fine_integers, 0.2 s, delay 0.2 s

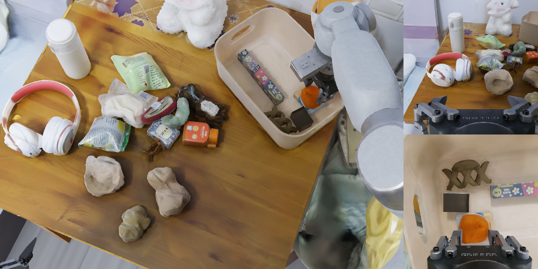R 675 -250 48, 4 -2 -100, 84 54 3, 42. L 302 347 188, 79 -20 -58, -24 -97 0, 102. Camera 148 -17 1156, 35 2 -94, 5 -100 0
67458,-24953,4795,14776,27195,65,4193,30158,34688,18820,26745,-3238,13875,10177

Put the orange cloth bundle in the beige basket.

67457,-24765,4797,14639,27280,68,5856,30158,34688,18819,26745,-3238,13875,10180
